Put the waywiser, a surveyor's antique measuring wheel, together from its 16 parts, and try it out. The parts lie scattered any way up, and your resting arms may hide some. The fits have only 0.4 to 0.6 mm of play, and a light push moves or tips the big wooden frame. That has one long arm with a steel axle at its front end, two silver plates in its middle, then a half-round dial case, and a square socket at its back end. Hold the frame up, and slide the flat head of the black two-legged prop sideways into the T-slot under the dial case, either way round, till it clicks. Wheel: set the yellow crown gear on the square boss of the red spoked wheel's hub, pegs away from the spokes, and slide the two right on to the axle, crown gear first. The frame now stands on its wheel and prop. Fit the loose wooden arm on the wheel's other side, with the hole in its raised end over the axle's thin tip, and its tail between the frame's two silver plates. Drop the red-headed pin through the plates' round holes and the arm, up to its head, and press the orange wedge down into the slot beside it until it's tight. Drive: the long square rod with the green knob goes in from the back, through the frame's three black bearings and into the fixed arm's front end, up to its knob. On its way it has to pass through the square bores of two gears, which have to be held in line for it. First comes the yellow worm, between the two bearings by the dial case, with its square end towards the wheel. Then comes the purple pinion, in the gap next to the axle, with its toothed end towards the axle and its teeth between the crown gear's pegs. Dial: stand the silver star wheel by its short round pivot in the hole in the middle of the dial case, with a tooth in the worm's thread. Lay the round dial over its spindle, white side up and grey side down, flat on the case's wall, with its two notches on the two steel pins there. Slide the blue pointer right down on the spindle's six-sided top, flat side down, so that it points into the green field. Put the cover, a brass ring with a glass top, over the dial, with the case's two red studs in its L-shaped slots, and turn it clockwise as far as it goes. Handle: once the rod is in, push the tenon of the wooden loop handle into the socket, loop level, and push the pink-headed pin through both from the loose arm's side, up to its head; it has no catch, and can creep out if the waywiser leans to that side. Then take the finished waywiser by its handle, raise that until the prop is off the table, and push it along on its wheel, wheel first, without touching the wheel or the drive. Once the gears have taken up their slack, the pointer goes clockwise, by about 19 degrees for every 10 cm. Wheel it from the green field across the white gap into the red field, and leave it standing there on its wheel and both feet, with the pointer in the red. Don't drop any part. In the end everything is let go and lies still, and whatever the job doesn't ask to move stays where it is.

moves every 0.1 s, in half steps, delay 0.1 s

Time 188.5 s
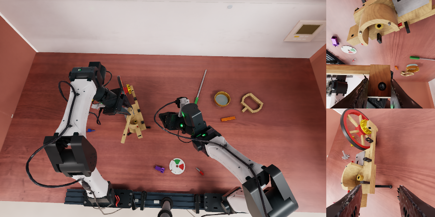C568 R493699319438559553577560523044 L461685324555583490516501599025

R460480487517504472500 L423524522502494500490
R472478497515504480500 L445516513
R466480494515504480500 L441518511502498502490
R462486488512504476500 L435520512502498502490
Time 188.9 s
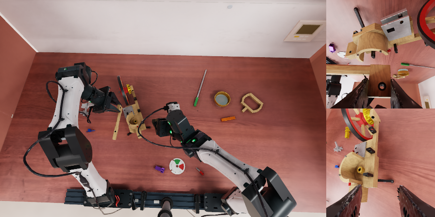C568 R489699315445564555583549526044 L451689328556582493511501599025

R449492477511502471500 L418526515502494502490
R463488490511504480500 L438520508
R465488490513506480500 L439520502502498502490
R462490486512506476500 L435520503502498500490
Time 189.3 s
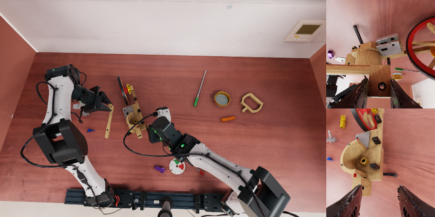C568 R483701310455570556589535528044 L440694331557582495506502600025

R447494475511506471500 L420528505502496500490
R460490487511506482500 L437524500
R460486487513508482500 L444526509502492500490
R459486479514508478500 L443526523504486499490
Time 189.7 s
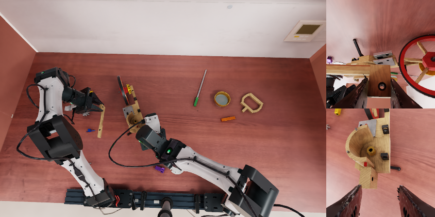C568 R477703304466575557593519531044 L429698332558581498500502600025

R450486473516504478500 L440528531503482496490
R462500486515506482500 L468528547503478494490
R479510503513508484500 L501524565503476494490
R489520508511510484500 L524516575501474492490
